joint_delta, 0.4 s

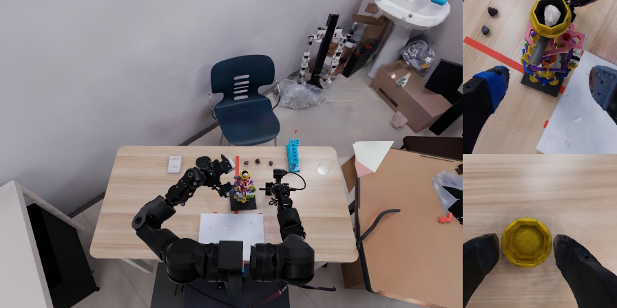R joints 36 9 -20 34 23 -5 -37, 420 -179 35, 49 -2 -87, -3 -100 0, 38. L joints -54 -46 50 103 -68 -17 59, 342 32 297, 36 -62 -69, -89 -46 -6, 64. Camera -139 9 1249, 53 2 -85, 1 -100 -2

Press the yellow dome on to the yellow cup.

R472525505608506473427462 L555479475506392591503499
